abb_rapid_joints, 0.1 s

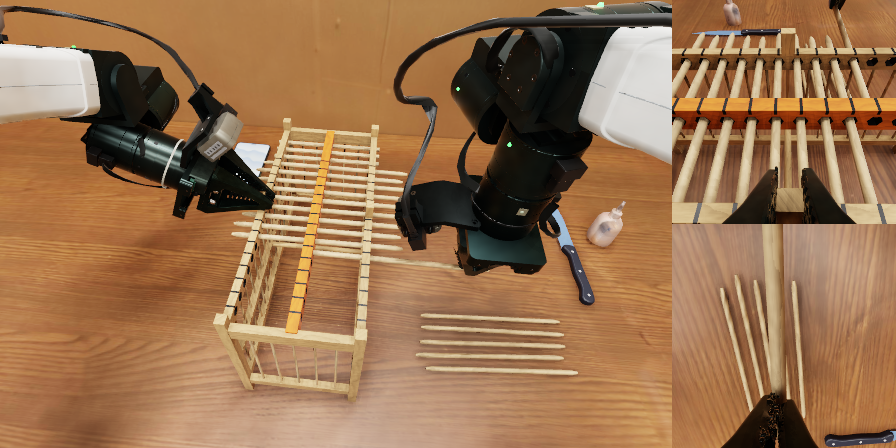R joints 17 91 80 -76 2 -71, 279 -174 175, 7 -2 -100, 100 -5 7, 5. L joints -3 110 83 -62 66 89, 351 80 187, -4 -91 -41, -100 4 0, 12. Camera 23 -31 523, 66 3 -75, 7 -100 2
T_ROB_R: MoveAbsJ [17.3,90.5,79.7,-75.7,2.3,-70.8], vmax, fine, tool0;
T_ROB_R: g_MoveTo 4.7;
T_ROB_L: MoveAbsJ [-2.8,110.0,83.2,-62.4,65.6,89.1], vmax, fine, tool0;
T_ROB_L: g_MoveTo 12.0;

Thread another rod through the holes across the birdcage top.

T_ROB_R: MoveAbsJ [18.5,92.9,81.9,-76.5,1.9,-70.6], vmax, fine, tool0;
T_ROB_R: g_MoveTo 0.0;
T_ROB_L: MoveAbsJ [-2.8,111.3,83.8,-63.2,65.3,89.6], vmax, fine, tool0;
T_ROB_L: g_MoveTo 0.0;
